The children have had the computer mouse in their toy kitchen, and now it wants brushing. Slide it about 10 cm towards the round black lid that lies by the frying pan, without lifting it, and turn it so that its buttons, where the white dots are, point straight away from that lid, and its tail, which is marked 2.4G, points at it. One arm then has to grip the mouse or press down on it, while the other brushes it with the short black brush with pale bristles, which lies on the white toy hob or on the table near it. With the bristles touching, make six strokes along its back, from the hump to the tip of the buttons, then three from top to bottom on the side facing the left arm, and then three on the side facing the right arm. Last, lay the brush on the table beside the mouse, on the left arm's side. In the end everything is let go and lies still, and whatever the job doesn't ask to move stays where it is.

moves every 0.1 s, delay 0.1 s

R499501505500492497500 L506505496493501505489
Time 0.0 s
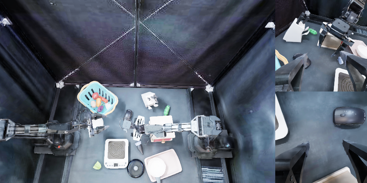C564 R496794321460587528522480595062 L462757319594517528531480407063

R498502511501485494500 L512510492487502509489
R495500518501482494500 L517510490484502512494
R493496522500482494500 L519508489484502513500
R492495523500482494500 L520508487484502514500
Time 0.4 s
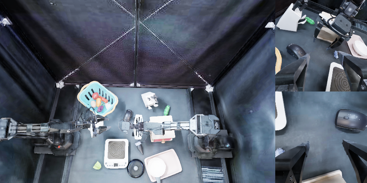C564 R496796322463590521499477597062 L465762317592532524534469411052

R492496522500482494500 L521508486484501514500
R492495523500482495500 L522508486486500515500
R492495523500482495500 L522508485487500516500
R492495523500482494500 L523509486490499517500
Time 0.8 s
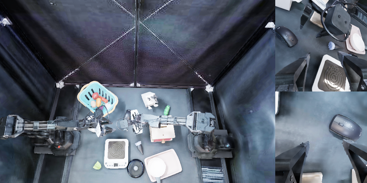C564 R494796328467593513472477593062 L471767313583553515542457420052

R492494523500482494500 L523509485491499518500
R492494523500481494500 L523508485493498518500
R492495523500481494500 L523509485493496518500
R493496523500481494500 L524509485494494518500
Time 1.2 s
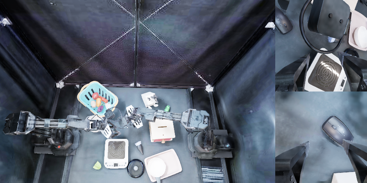C564 R492797334474596506447480582062 L479774309568573509556457429052

R494496523501481494500 L524509485495494518500
R494496522501481494500 L525508485497493517500
R494496521501481494500 L525509484499491517500
R494495521500481495500 L525508484501490517500
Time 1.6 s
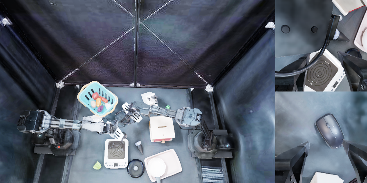C564 R491798340482598502426486565062 L486781305547588509572467439052

R495496521500481495500 L525508485503489516500
R495497519501481494500 L524506486505488514500
R496498518501481494500 L524506485506487513500
R496499516501481494500 L523505486508486512500
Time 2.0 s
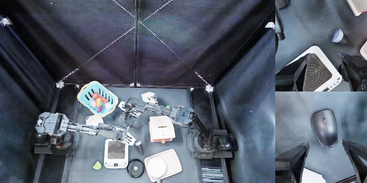C564 R490799346492600499410493544062 L494788301525595516587486452052

R497501515501480494500 L523504487509485510500
R498497513501488497500 L521502488510484508500
R500494509501496499500 L520501488511484506500
R499491507 L519500488512483504500
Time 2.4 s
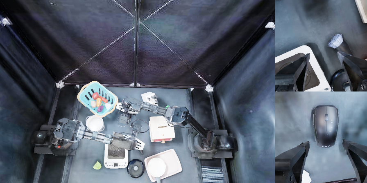C564 R489802348499600499403500525062 L501794298505596529596504471052

R499491506 L518498489512483503500
R499492506 L517496490513483501500
R499492505 L516495491513483500500
R500493506 L515493492513483497500
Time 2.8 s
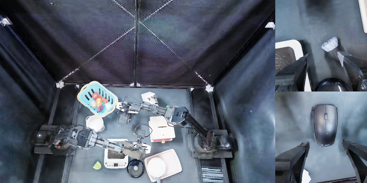C564 R489801349499600499403500525062 L506799296491590542599513494052

R500494504 L513493492512484497500
R500496502 L510489493509489496500
R499495500 L508488495508490496500
R499496499 L509487495508489494500
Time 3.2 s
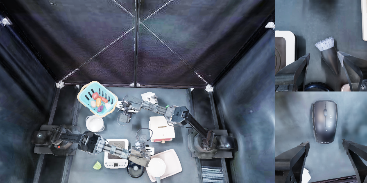C564 R489801350499600499403500525062 L509802294482584551598513514052

R499496500 L508487495508489494500
R499497499 L508487494508487493500
R499497500 L508487493509486492500
R499497499 L507486495507489493500
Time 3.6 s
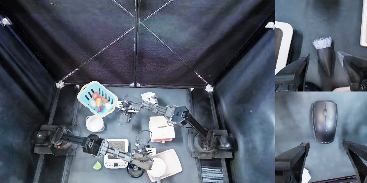C564 R489801350499600499403499525062 L511803294477580556595506530052

R500497500 L504484495504494495500
L504483497502498496500
L503482497501500496500
R500502499 L503483497500500497500
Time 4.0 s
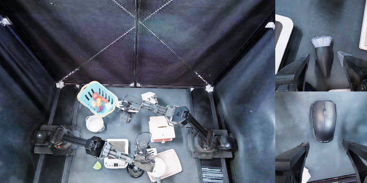C564 R489800350498600499403499525062 L512804294474578558593503537052

L503482497500500497500
L502482497500500497500
L502485497500501497500
L502486497500501497500
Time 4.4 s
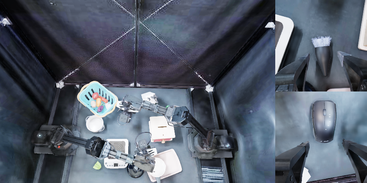C564 R489800350498600499403499525062 L512803294475577558593502537052

L502488499
L500494501
L500498501
L500498501
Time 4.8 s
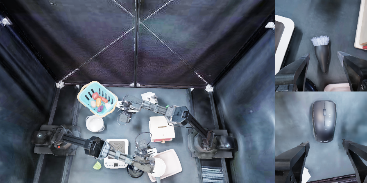C564 R489800350498600499403499525062 L513800293477578558593500537052

hold
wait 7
R501508500 L498505501500496500500
R502517499 L497509502500493500500
R502515499 L497511502499494500500
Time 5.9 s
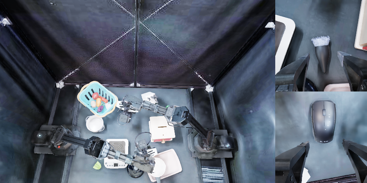C564 R488800350498600499403498525062 L512799293476578558592499538052

R503517499 L498516504499497501500
R503518500 L499521506
R502519499 L498521505
R503519500 L498521505
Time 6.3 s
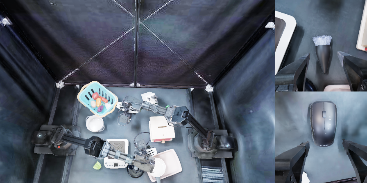C564 R488804350497600500403497525062 L512801293476579557591499541052

R503515499 L498517505
R503513499 L498516505
R504515499 L497518506
R504516500 L497519506
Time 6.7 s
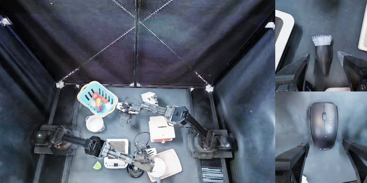C564 R488807350497600500403497525062 L512804293476579557591499541052

R503516498 L497519506
R504514499 L498516504
R504511499 L497514504
R504508499 L498513504
